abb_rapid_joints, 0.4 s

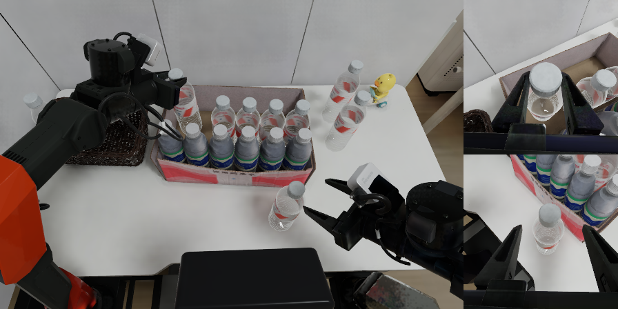R joints 41 58 -60 33 5 0, 153 -172 252, 62 60 -50, 70 -72 0, 65. L joints -25 108 -98 18 -7 2, 427 98 274, 76 -50 -42, -55 -84 0, 32. Camera -16 -10 708, 49 -1 -87, -3 -100 0
T_ROB_R: MoveAbsJ [40.6,58.5,-60.1,33.4,5.1,0.4], vmax, fine, tool0;
T_ROB_R: g_MoveTo 65.5;
T_ROB_L: MoveAbsJ [-25.2,107.9,-98.1,18.1,-6.8,2.3], vmax, fine, tool0;
T_ROB_L: g_MoveTo 32.2;

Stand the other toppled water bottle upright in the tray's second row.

T_ROB_R: g_MoveTo 65.9;
T_ROB_L: MoveAbsJ [-27.5,108.3,-92.8,11.0,-5.2,1.5], vmax, fine, tool0;
T_ROB_L: g_MoveTo 0.0;
